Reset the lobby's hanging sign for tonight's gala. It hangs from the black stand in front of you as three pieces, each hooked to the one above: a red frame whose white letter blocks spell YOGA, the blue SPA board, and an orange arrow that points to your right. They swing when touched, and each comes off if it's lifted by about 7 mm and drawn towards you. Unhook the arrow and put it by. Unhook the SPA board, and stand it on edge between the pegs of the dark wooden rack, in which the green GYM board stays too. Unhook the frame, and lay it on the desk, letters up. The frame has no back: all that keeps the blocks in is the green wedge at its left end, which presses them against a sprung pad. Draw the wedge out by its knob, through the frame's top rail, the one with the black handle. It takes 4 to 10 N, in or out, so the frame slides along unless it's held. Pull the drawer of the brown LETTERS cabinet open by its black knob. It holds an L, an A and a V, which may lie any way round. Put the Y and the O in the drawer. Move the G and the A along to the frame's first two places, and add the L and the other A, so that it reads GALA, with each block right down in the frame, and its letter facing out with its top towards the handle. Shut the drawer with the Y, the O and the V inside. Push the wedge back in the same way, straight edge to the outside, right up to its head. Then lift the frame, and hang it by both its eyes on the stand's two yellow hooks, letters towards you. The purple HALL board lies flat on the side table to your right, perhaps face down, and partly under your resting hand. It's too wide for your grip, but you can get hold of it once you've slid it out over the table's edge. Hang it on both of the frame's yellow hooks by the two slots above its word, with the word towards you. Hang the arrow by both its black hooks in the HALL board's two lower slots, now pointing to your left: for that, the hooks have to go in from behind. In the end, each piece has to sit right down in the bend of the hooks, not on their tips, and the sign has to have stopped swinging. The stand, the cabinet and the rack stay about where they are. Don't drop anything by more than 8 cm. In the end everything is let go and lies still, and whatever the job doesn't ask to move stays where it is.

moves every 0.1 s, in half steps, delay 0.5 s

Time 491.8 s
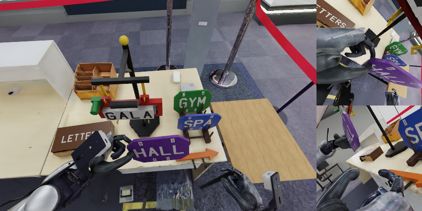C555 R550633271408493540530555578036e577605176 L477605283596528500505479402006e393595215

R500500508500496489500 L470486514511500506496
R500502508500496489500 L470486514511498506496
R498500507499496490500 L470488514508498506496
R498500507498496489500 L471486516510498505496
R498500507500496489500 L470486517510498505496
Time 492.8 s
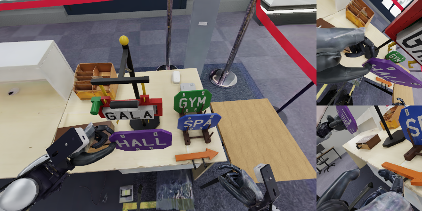C555 R549635273406510532533550580036e580605178 L465600288594535504506495400006e384590215

R498500513501492480500 L498494510
R494506514498488469500 L498496504
R495504518498486466500 L498496504
R495504518497484467500 L498498504
R495504518497484467500
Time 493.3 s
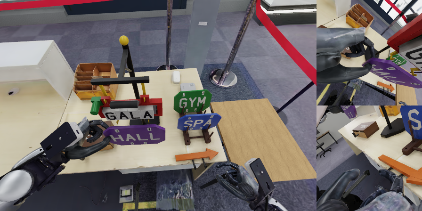C555 R548636275407526525535547581036e583605181 L461599292593537505506499400006e383588217

R495504518500486467500
R494504517500486467505
R494504517498484466505
R494504520498484466500
R494504520498486466500
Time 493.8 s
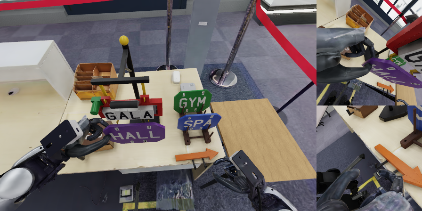C555 R547639278415551513537539584036e587605186 L461598293593537506506499400006e383588217

R494502520500486467500
R494502520500486467500
R494504520498486466500
R494504520498484466500
R494504520498484466500
